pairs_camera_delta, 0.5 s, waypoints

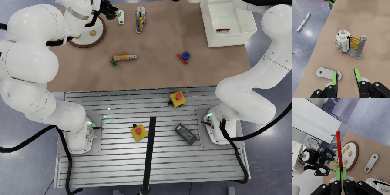R -20 -562 1064, -97 2 26, 24 -32 92, 7. L -162 -471 1117, 65 -8 76, 42 87 -27, 40. Camera 1083, -1 -29 -96

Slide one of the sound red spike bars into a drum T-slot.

R: position x=+1 y=-1 z=+1 rotation rx=-52.6 ry=+1.2 rz=+14.0 grip=-7 | L: position x=+0 y=+0 z=+0 rotation rx=-0.1 ry=+0.0 rz=+0.0 grip=+1
